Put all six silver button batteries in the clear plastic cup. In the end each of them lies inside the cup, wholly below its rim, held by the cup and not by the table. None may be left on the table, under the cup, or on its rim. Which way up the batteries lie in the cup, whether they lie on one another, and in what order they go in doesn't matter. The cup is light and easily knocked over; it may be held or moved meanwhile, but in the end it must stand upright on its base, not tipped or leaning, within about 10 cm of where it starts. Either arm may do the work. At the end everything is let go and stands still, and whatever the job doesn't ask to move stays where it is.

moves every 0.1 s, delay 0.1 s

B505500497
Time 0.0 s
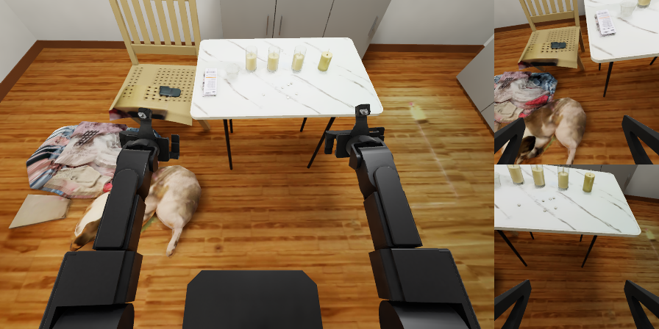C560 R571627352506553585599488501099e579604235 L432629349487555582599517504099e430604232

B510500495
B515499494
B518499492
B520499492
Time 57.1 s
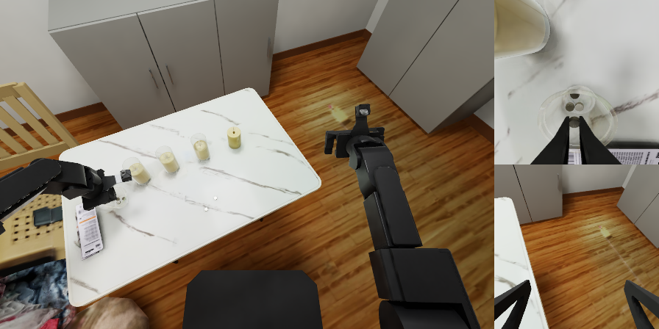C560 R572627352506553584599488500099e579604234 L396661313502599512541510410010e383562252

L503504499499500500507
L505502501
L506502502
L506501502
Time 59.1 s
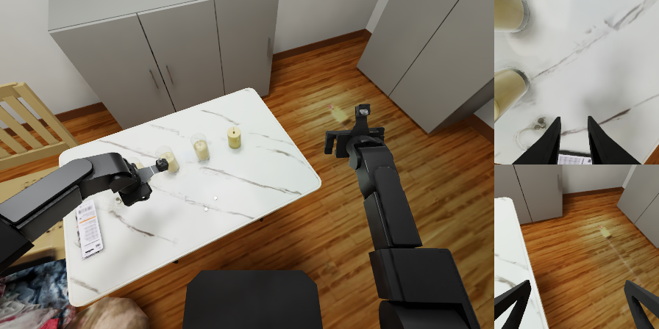C560 R572627352506553584599488500099e579604234 L427651310497600507561507421027e388573248

L542504494499496496500
L535504496499496497500
L534506495499494499500
L542509492498493498500
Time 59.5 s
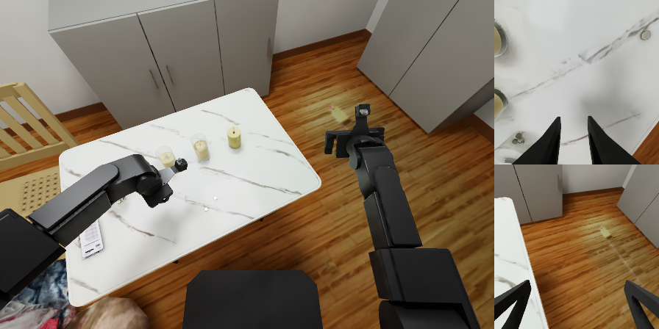C560 R572627352506553584599488500099e579604234 L439653310498600506566506425027e395580248

L538507491498496496500
L534508493499496497500
L532511493498494499500e520514504
L539514490497494498500e523515505
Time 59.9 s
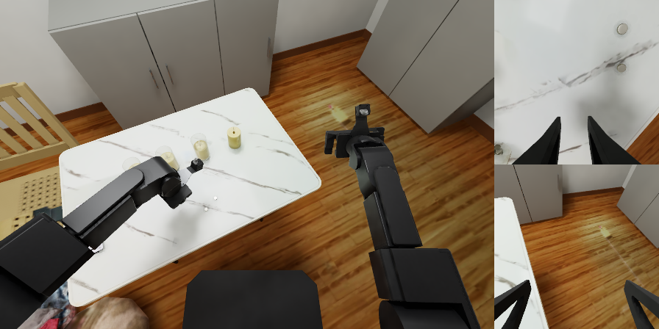C560 R572627352506553584599488500099e579604234 L452656310498600505574505433027e404587249

L535512491497497498500
L524511495498497498500
L515512496498496500500
L515512496498496500500
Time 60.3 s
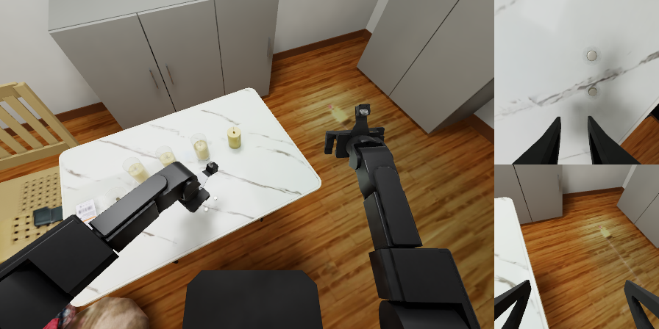C560 R572627352506553584599488500099e579604234 L461660308500600503577502436027e410591250

L517510496
L514508496499498499500e508502505
L510507496e504500505
L508507496
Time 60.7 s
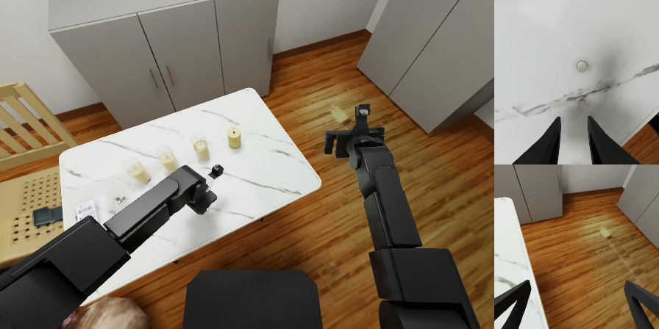C560 R572627352506553584599488500099e579604234 L466664305499600500579501439027e414593251

L505505503500498499500
L507505503
L508505503500498499500
L507502503
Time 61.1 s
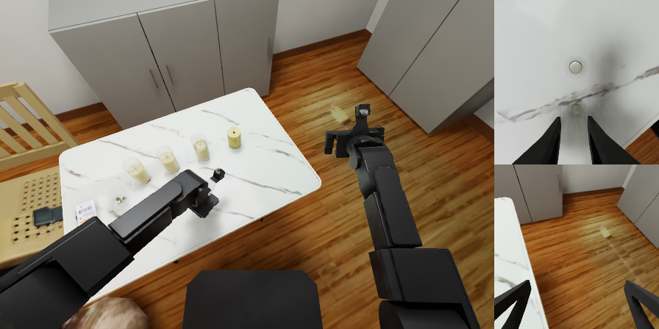C560 R572627352506553584599488500099e579604234 L466667305499600500581500441027e415593251

L506500503
L505498503
L505498503
L505498503
L505498503
L505498503
L504498503
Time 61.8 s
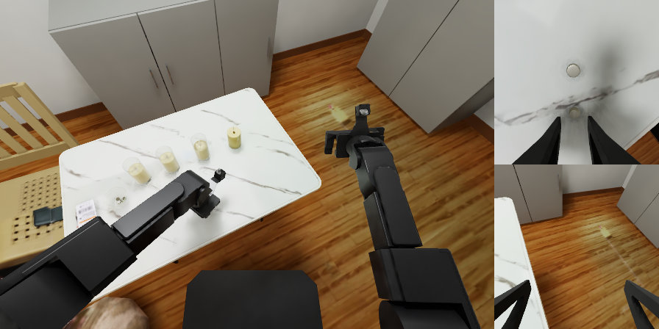C560 R572627352506553584599488500099e579604234 L467667305500600500581500442027e415593251

L502498503
hold
hold
hold
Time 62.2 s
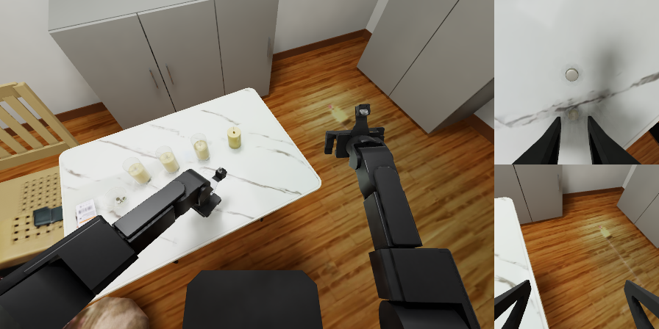C560 R572627352506553584599488500099e579604234 L467667306500600500581500442027e416594252

hold
L501502500
L501503500
L500505499
L500506500
L499506499
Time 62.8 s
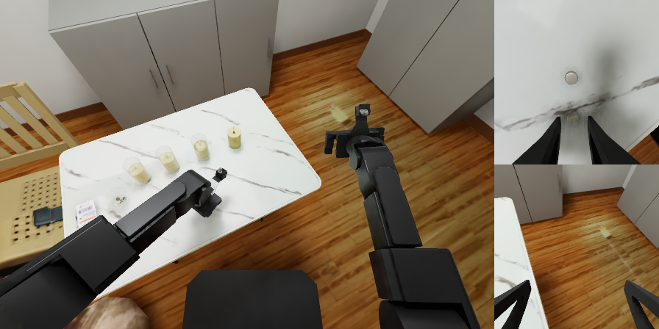C560 R572627352506553584599488500099e579604234 L468668306500600500582500442027e416594252

L500505499
L500503499499501500495
L500501499499501500495e499498504
L501500500500501501490
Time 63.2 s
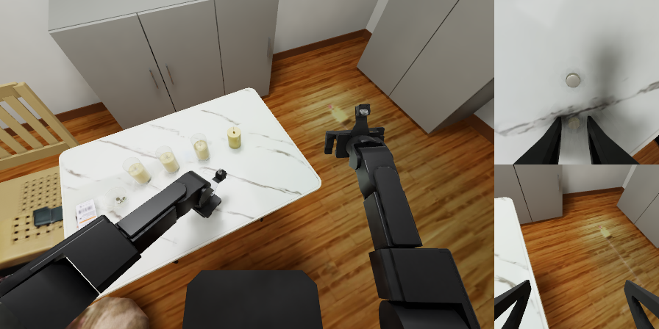C560 R572627352506553584599488500099e579604234 L468669306500600500581499442023e417594252

L500500499500501501490
L498501498500500500491
L498500499500500500493
L498500498500500501495
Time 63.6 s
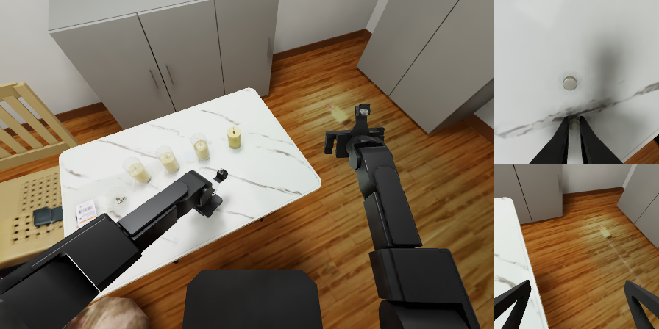C560 R572627352506553584599488500099e579604234 L468669306500600500581500442011e417594253

L498500498500500501495
L499500498500501500495
L499500498500501500495
L498494498500500500505
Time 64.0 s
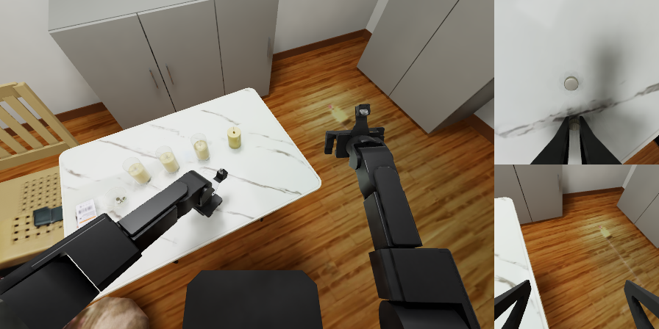C560 R572627352506553584599488500099e579604234 L468669307500600500581500442010e417593253

L498487498
L490478499501504500500
L480472500502507500500
L463475502502507501500
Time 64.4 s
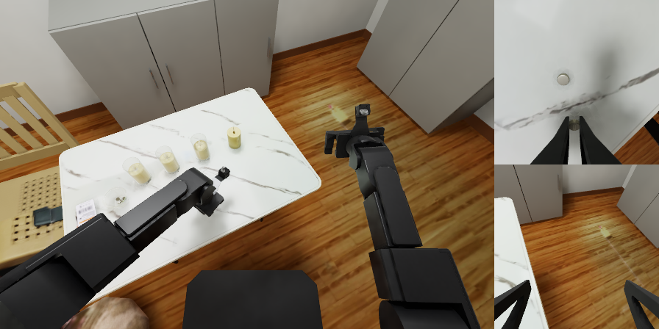C560 R572627352506553584599488500099e579604234 L467663306501600500578499437010e413591253

L460480505503506501500
L459481508504505501500e465474501
L473485505502504500500e475479503
L469488505502506502500
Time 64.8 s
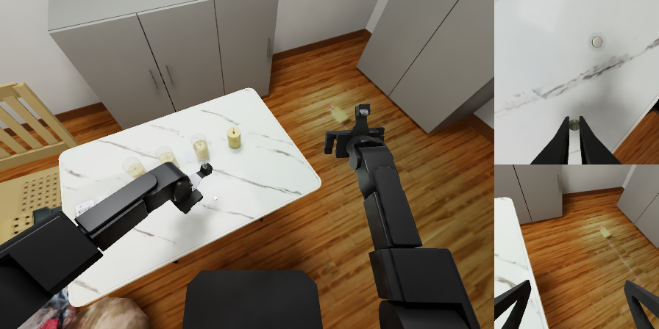C560 R572627352506553584599488500099e579604234 L452657308500600503574502432010e402584252

L469491500501507500500
L462490501502507501500
L465492502502503503500
L469493502501503502500
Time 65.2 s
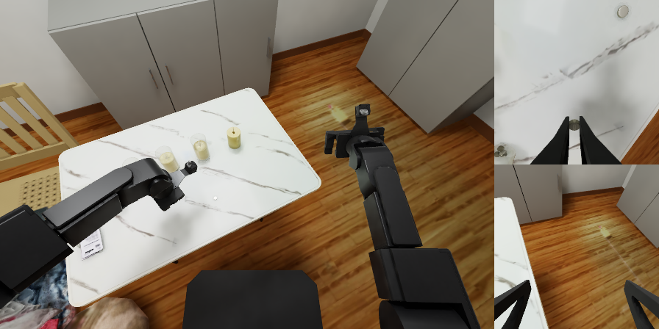C560 R572627352506553584599488500099e579604234 L443655308501600504567503426010e394578252

L468493502501506500500
L458492504502506501500
L459494503501502503500
L463497501500503503500
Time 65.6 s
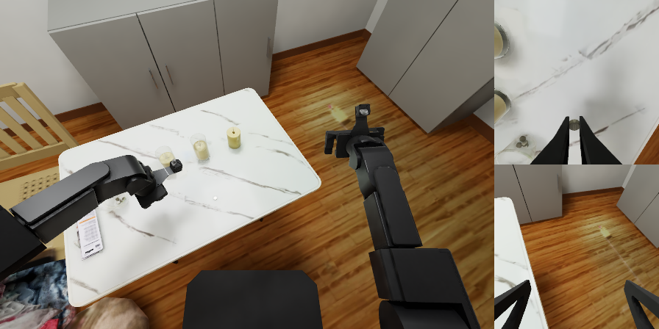C560 R572627352506553584599488500099e579604234 L430652310501600507561505421010e388570251

L465497502501506501500
L456496503502505502500
L458497501501502504500
L461499500500503504500
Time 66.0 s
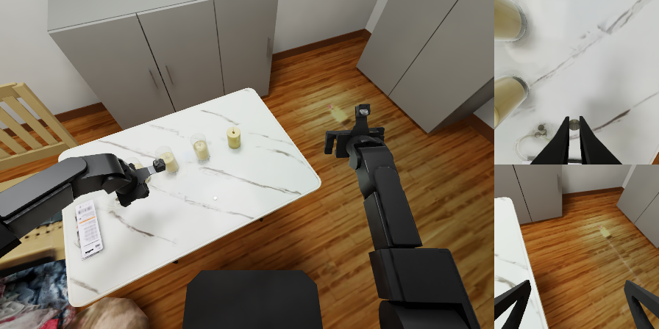C560 R572627352506553584599488500099e579604234 L419651311503600509555506417010e383564250

L464500501501506502500
L458500501501505503500
L459499499500502504500
L467501499500502503500
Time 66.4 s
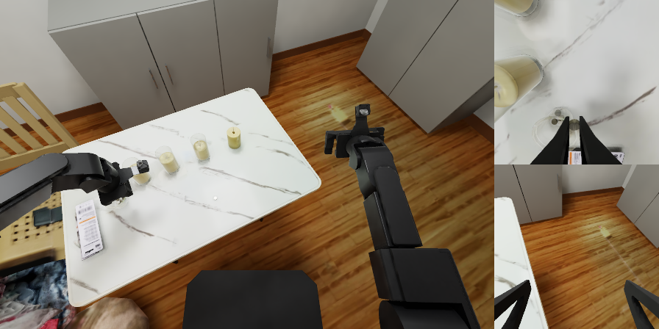C560 R572627352506553584599488500099e579604234 L411651312504599511548508413010e381560251

L476503499500503502500
L476503498499502502500
L476502498
L478501498500500502500
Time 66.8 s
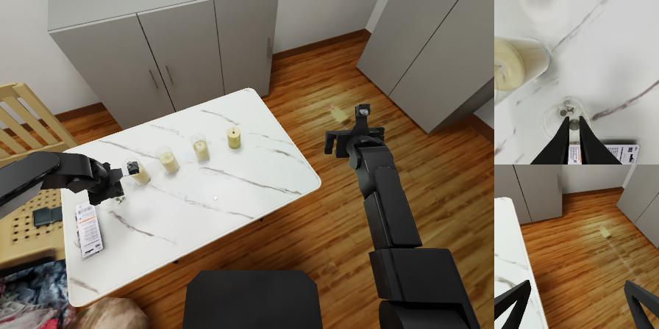C560 R572627352506553584599488500099e579604234 L404653313504599511544508411010e380558252

L481500497
L484501496500501502500
L485503498500502502500
L486504497
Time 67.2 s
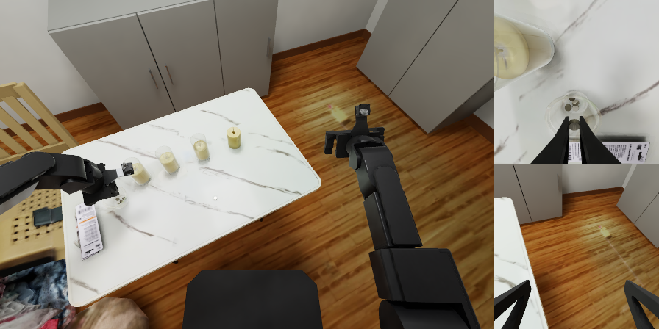C560 R572627352506553584599488500099e579604234 L401654313505599512542509410010e380558252

L487504498
L492503497
L494500498
L495499498
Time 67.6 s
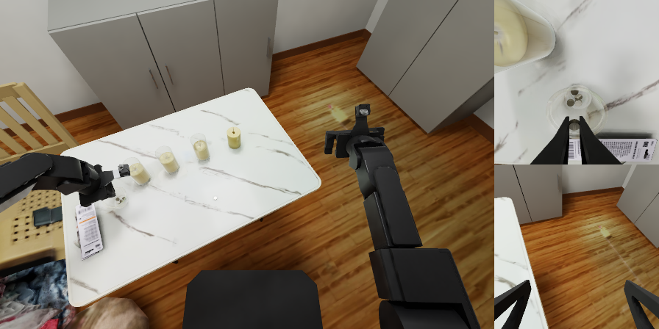C560 R572627352506553584599488500099e579604234 L398655313504599512542510410010e380557252

L496499498
L496500497
L496500498
L496499497
L495499497
L496499498
L497500498
L496500498
L495499497
L495499497
L496499498
L497500498
L497506498
L497511499
L499516498
L502517499
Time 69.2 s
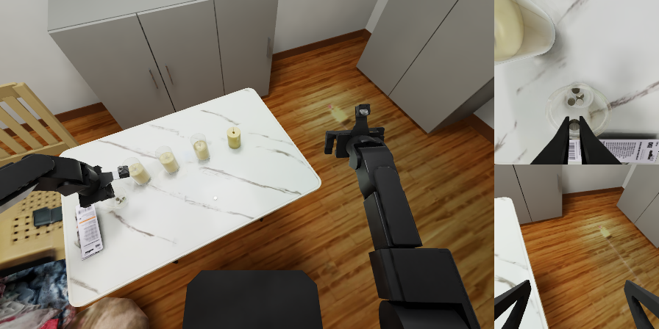C560 R572627352506553584599488500099e579604234 L397657313503599512542510410010e381558253

L500514498
L497510498
L497505499500501501514
L498502499500501501507
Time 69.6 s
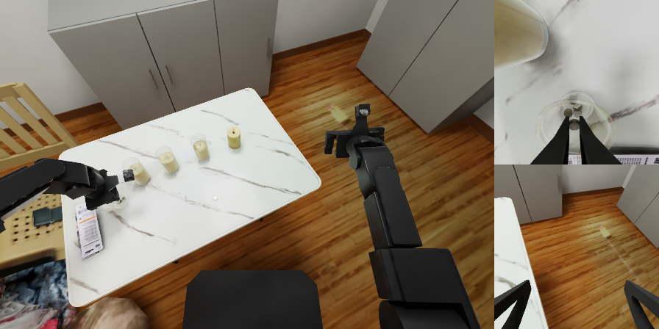C560 R572627352506553584599488500099e579604234 L397662313503599512542510410011e383561255

hold
hold
hold
hold
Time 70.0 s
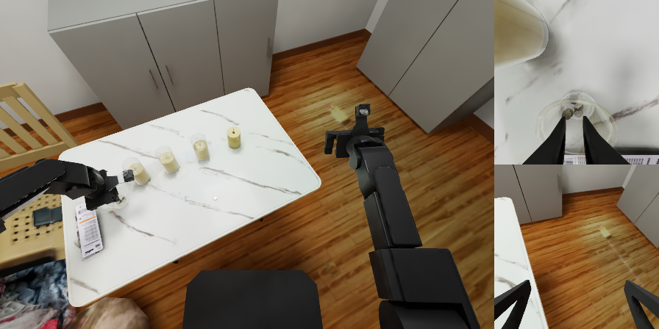C560 R572627352506553584599488500099e579604234 L397662313503599512542510410017e383561255

L500491499
L500482499
L512473502
L514470501
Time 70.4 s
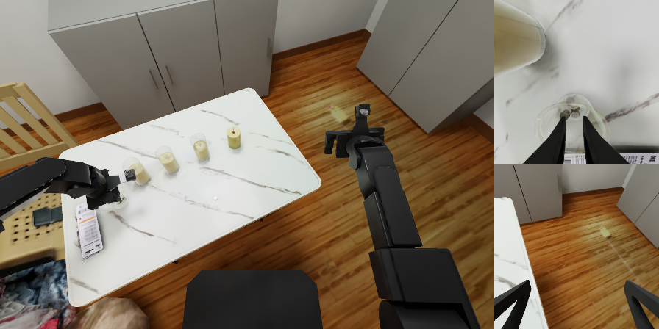C560 R572627352506553584599488500099e579604234 L399660313502599511541509409017e382560254

L527477501501498499511
L536487499499496499511
L540494494498495498507
L544499494498495497500
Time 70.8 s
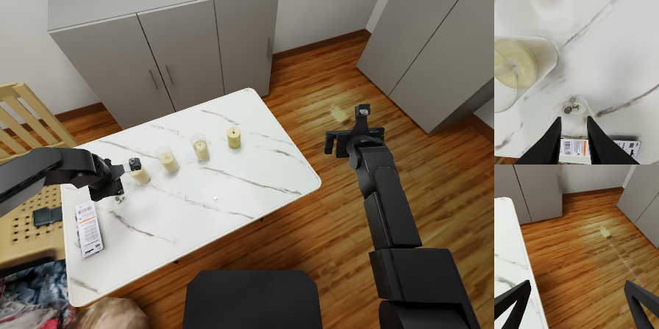C560 R572627352506553584599488500099e579604234 L408650315499599511548510413026e382560253

L548501495498496497500
L546502496498495497500
L530502494499497497500
L528503493499497497500e510518494
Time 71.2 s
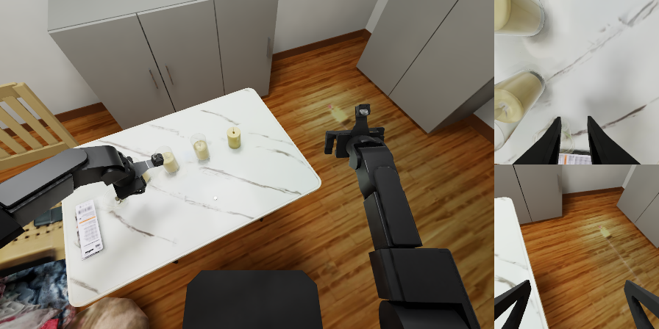C560 R572627352506553584599488500099e579604234 L422650316499600510553508416026e385565254

L530504493497494499500
L545506495498493497500
L535504494499497496500
L528505493498497497500
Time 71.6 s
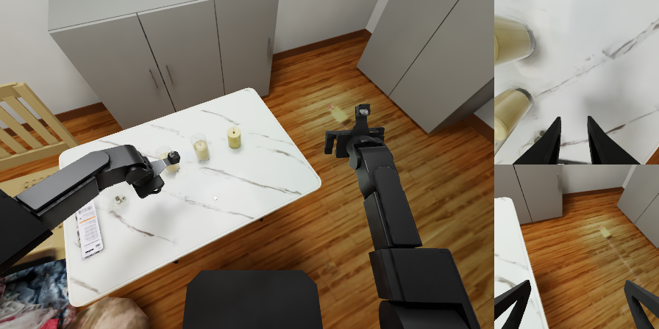C560 R572627352506553584599488500099e579604234 L437651316500600508560507420026e392573255

L527507494497494499500
L539509494497493498500
L532508492498497497500
L527509491498497498500
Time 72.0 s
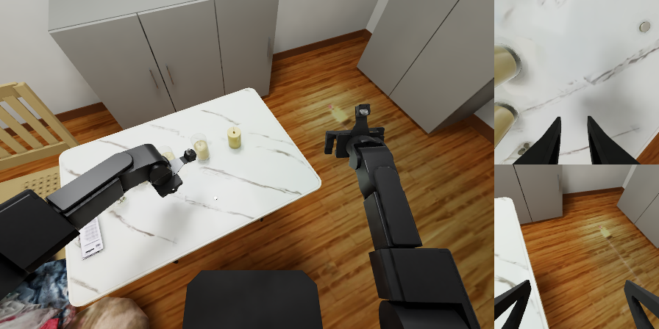C560 R572627352506553584599488500099e579604234 L446652317500600507566505425026e398578257

L525510493497494500500
L538512492496493498500
L529511492497496498500
L522513491497496499500
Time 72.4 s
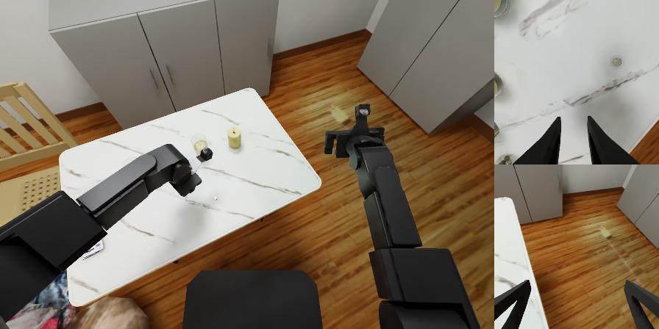C560 R572627352506553584599488500099e579604234 L460654318502600506571502429026e407585259

L519517492497494501500e518509504
L527519490496494500500e522511506
L527514491496498499500
L518511496497497499500
